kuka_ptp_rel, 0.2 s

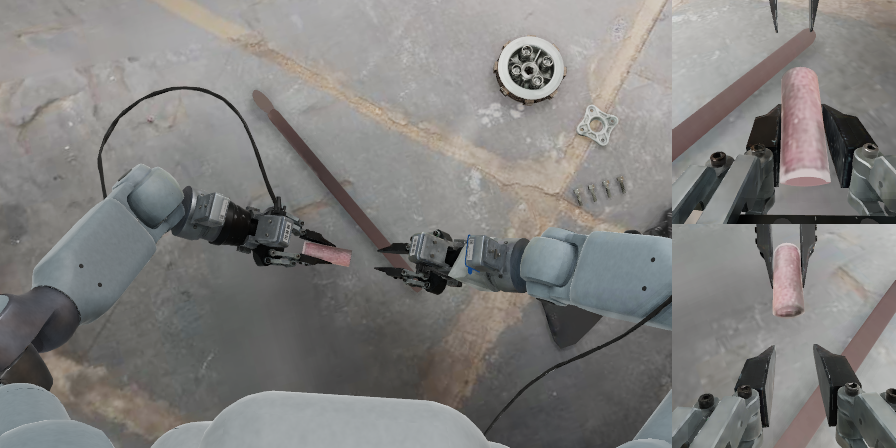R joints -5 52 -100 75 51 23 -11, 334 -48 74, 9 76 -64, 99 -12 0, 27. L joints 38 -61 29 -49 -15 -29 58, 342 36 60, -11 -86 -50, -99 13 1, 26. Camera 104 8 1442, 20 1 -98, 6 -100 0

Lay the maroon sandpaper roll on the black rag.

R: PTP_REL {A1 -0.58, A2 1.87, A3 0.45, A4 -0.75, A5 0.50, A6 -0.80, A7 0.59}
R: GRIP(43.7)
L: GRIP(0.0)
